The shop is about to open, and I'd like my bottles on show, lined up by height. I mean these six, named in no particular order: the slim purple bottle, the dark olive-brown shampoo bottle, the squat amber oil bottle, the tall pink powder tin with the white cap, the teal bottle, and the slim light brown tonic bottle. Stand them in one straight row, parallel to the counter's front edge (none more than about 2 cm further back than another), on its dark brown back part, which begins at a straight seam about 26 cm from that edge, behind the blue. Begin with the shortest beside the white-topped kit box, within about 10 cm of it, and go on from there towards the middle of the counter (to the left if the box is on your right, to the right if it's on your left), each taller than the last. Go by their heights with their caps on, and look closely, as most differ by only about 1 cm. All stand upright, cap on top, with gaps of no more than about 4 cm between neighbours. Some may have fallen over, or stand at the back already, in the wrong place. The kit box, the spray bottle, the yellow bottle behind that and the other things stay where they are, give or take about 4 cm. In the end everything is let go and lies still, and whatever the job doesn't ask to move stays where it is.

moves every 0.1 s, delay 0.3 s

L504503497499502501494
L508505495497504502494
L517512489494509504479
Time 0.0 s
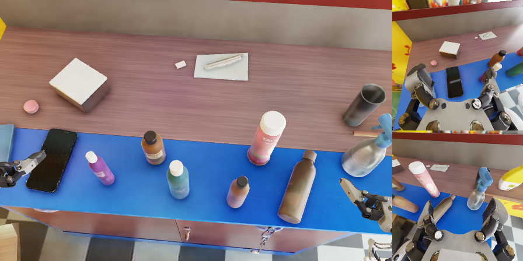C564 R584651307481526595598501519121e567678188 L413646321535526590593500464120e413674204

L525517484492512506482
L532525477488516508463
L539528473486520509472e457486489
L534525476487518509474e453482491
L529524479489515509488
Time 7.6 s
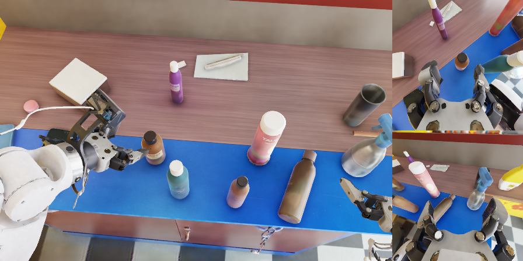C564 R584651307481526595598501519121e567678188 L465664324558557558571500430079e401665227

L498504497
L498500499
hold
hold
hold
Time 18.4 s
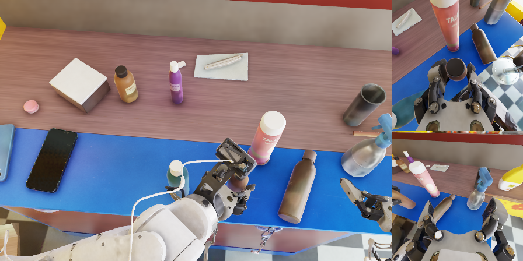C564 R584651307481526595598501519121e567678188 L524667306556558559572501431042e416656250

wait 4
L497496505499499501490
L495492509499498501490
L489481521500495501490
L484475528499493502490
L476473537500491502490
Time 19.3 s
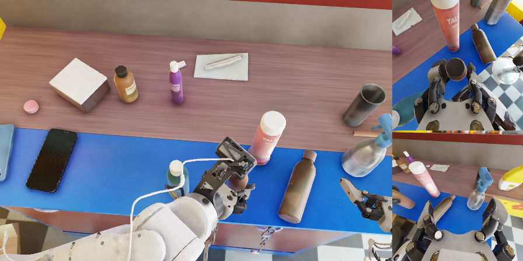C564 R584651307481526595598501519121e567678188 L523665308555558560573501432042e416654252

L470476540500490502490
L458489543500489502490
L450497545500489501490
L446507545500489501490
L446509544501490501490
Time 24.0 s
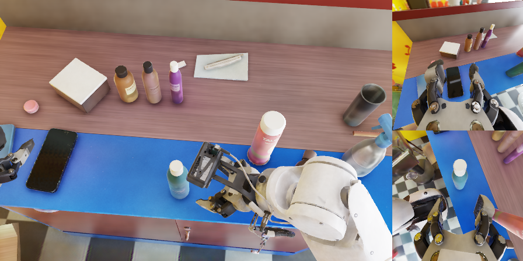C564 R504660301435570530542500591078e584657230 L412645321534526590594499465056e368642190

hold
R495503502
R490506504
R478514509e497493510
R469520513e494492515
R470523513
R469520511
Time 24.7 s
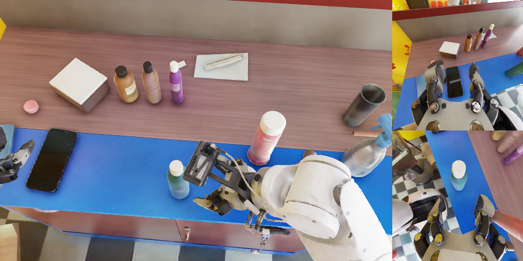C564 R498664305435570531543500590078e582657233 L413645321534526590594499465056e368642189

R477514508499500500481
R484509504499500500481e497493509
R492504502500500500460e505490507
R499502501501499499460
R501494502500500500460
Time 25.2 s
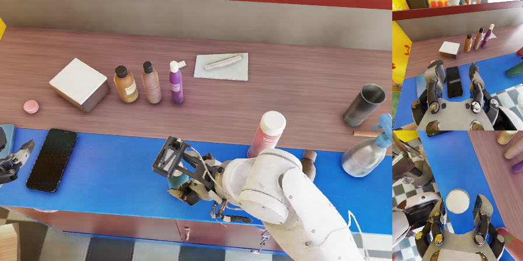C564 R487671310436570530543500590056e578656237 L413645321534526590594499465056e368642189

R501489503500500500460
R502483512500502500460
R503479521501503501460e500482515
R503482521501503501490e502482514
R504489517501503500490
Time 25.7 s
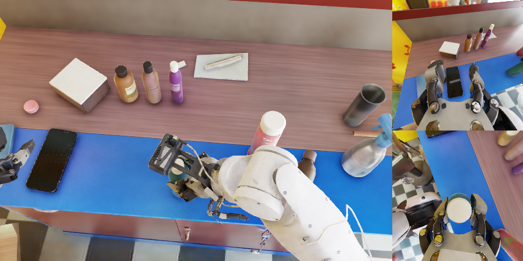C564 R488669311437571530543500590049e579652240 L413645321534526590594499465056e368642189

R501495508
R498497502
R498498500
R498498500
R499498500
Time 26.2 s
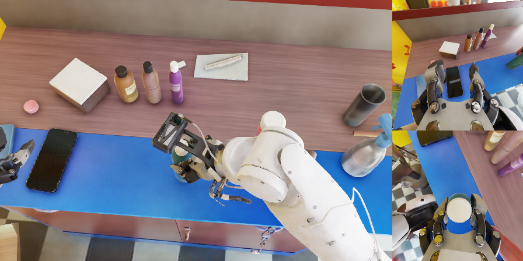C564 R489665318438571533547500588049e579648244 L413645321534526590594499465056e368642189

R499499500
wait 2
R501499506500501500490
R502500512500502500490
R506500528500506500490
R508500540500508500490
R511499554500513500490
R513499561500517500490
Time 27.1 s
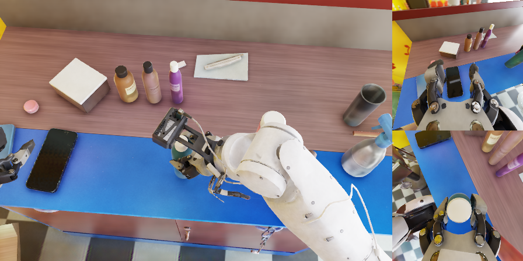C564 R490665323438570536550500587049e576646246 L413645321534526590594499465056e368642189

R513499564500518500490
R513500564499518500490
R512503560499516500490
R512506555500513499490
R509510541500509499490
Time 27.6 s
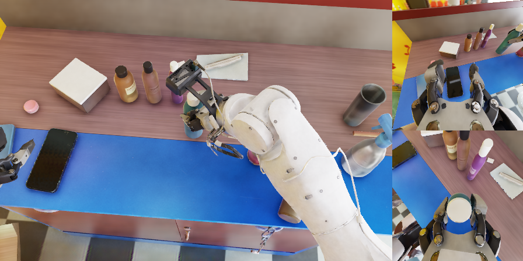C564 R498665357452570553574500567049e564637255 L413645321534526590594499465056e368642189

R507513529499506499490
R504514516499503499490
R503513507
R502510502
R502507500
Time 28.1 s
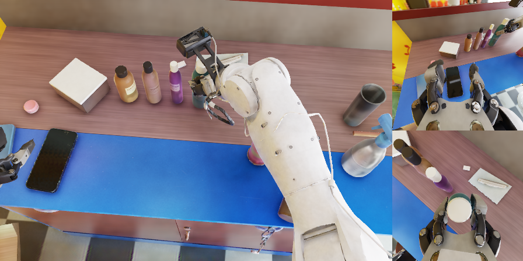C564 R501670373459570558582500558049e551628261 L413645321534526590594499465056e368642189

R501504500500500500515
R500503500500500500515
R501502499500500500512
R501503499
R502504499
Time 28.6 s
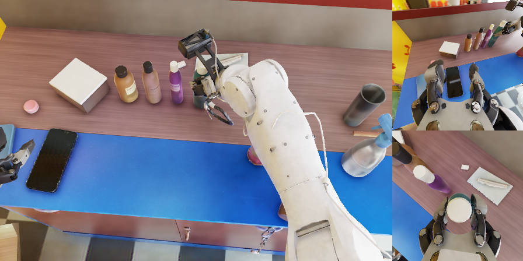C564 R501671374459570559582500557060e549627261 L413645321534526590594499465056e368642189

R503504499
R502502499
R501502500
hold
hold
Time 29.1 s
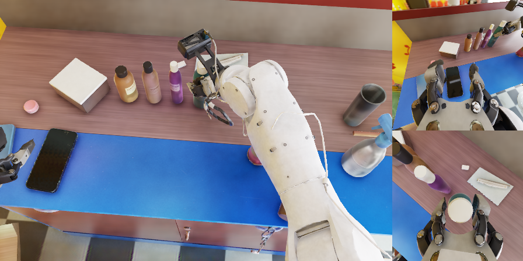C564 R501672373459570559582500558062e549627261 L413645321534526590594499465056e368642189

hold
hold
R503495495
R507492491
R518485485497503499500
R525479481493506499500
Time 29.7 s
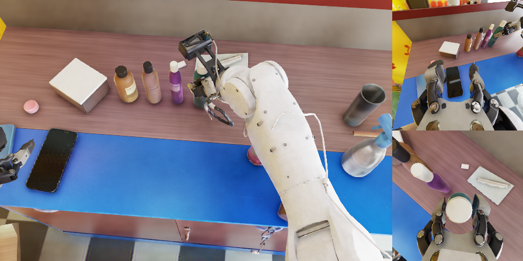C564 R502671372459570558582499558062e553628260 L413645321534526590594499465056e368642189

R534469481489511498500
R541466481485516497500
R547465483484518496507
R550469483483518496507
R555479484483518497508
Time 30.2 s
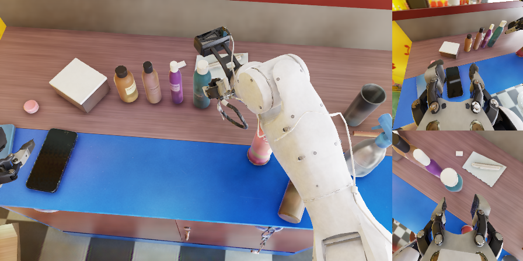C564 R518660361473583549591506540063e562626260 L413645321534526590594499465056e368642189

R557487484484517497505
R561498481484516497507
R571504480485516495505
R568512477485516495506
R562518473484515496500
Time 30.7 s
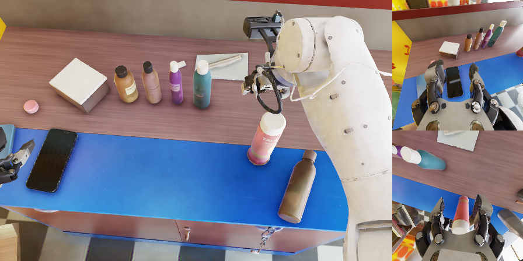C564 R540653351485595528598512513073e568612260 L413645321534526590594499465056e368642189

R546521468483515497506
R536522464482516497500
R520525458481516497500
R512527454480517497500
R504525458482514498500
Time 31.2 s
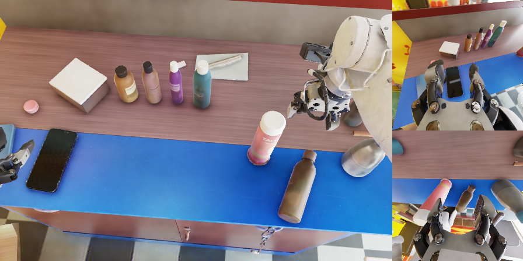C564 R563664332490599497597510480082e576598257 L413645321534526590594499465056e368642189

R504520465485512498500
R502513477490507499500
R502508486494504499500
R501503494497502499500
hold
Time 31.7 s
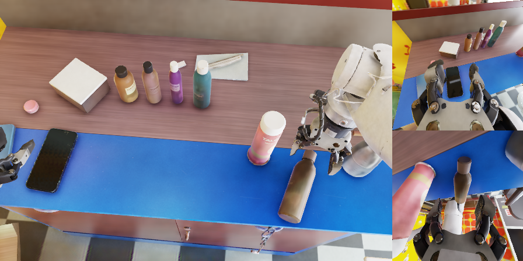C564 R563675315487596474591501458082e575593257 L413645321534526590594499465056e368642189

R501498501
R501498501
hold
hold
hold
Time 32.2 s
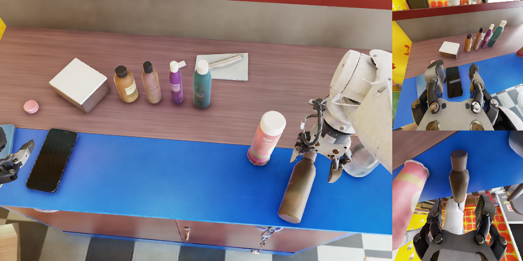C564 R564675314487595472590500457082e573593257 L413645321534526590594499465056e368642189

R501504499
R502509497501500501500
R500521495
R498528494
R495533494498500500500
R495533495
R496525497499500499483
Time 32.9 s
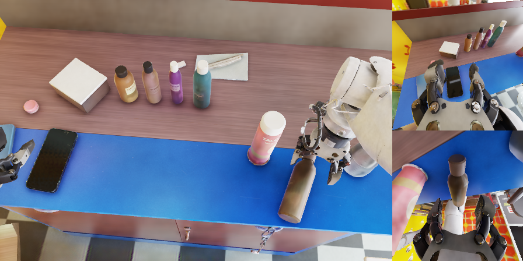C564 R564682313487596474590501457082e575594257 L413645321534526590594499465056e368642189

R498517497500500500483
R499508499500500500460
R499503498499500500460e495498501
R500496499500500500460e496492500
R502491499501500499460
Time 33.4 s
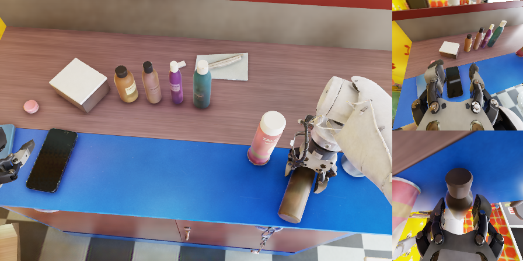C564 R563692312487595473590500457056e574599258 L413645321534526590594499465056e368642189

R505484503504499499460
R507480507507499498490
R506484507507499497490
R504489506505499498490
R502495503
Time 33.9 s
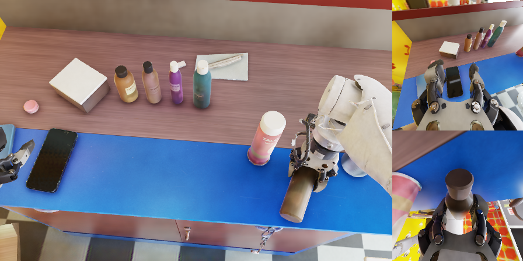C564 R564687313489597477591500458056e575595257 L413645321534526590594499465056e368642189

R501498501
hold
hold
R503497504503500499490
R504494508506500498490
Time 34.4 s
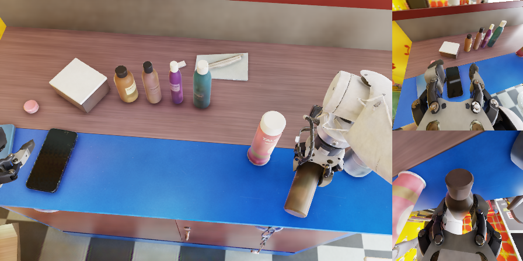C564 R565685314492598482591500459056e577589255 L413645321534526590594499465056e368642189

R508487516512499496490
R510481523517498495490
R513473532524498493490
R514468538528497491490
R506464540528496491490
R498464542528496491490e515493487
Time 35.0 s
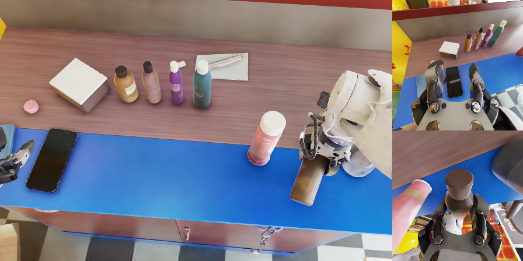C564 R571677327504599512592501461056e581583250 L413645321534526590594499465056e368642189

R482464543526497492490e505499496
R468466542523497494490
R455470541521496494490
R451474539520497494490
R445482536520497494490
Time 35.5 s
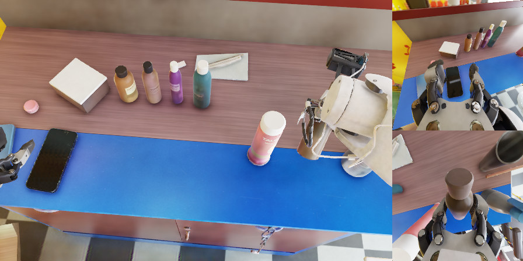C564 R569659348518583554594502466056e584579247 L413645321534526590594499465056e368642189

R442489535520497494490
R438505528520496494490
R437516523521497494490
R445532513517497495490
R453540507514497496490
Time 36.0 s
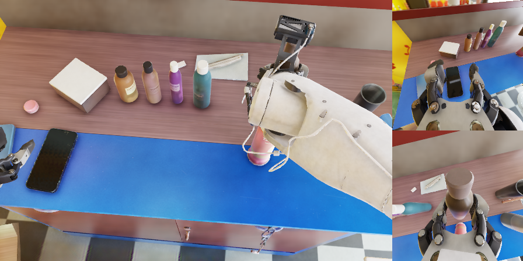C564 R543649368524552582596501471056e571587256 L413645321534526590594499465056e368642189

R473540503508499497490
R485537500504500498490e478527504
R495524501e485514501
R498518500
R500510500
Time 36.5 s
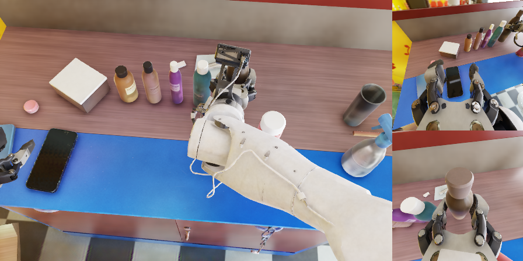C564 R524665373525531592596501474056e557606263 L413645321534526590594499465056e368642189

R500507500
R499502500500499500514
R499502500500499500514e494493500
R500502500500500500512e494493500
hold
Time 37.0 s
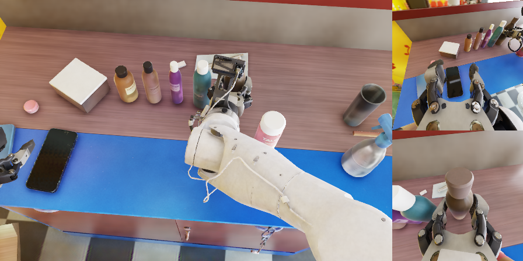C564 R524670373525531592597500474061e553610263 L413645321534526590594499465056e368642189

hold
hold
hold
hold
hold
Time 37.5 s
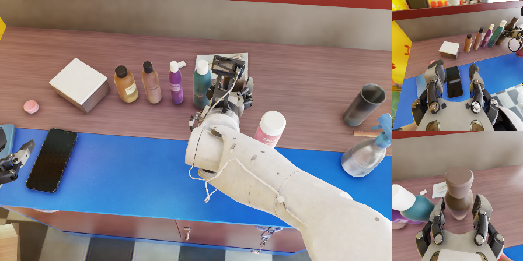C564 R524670373525530592597500474068e552608263 L413645321534526590594499465056e368642189

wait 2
R498494495
R497489490
R497473484497496500500
R498461480495492499500
R504446477493485498500e532428481
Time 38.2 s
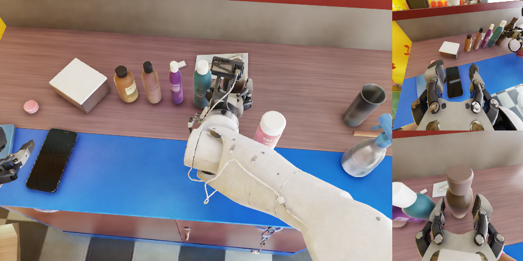C564 R523668370524532592597499475068e556600261 L413645321534526590594499465056e368642189

R508441473490480497500e535419469
R522446467491479495507
R527457461492478496507
R536477452491478497509
R542485448492479498506
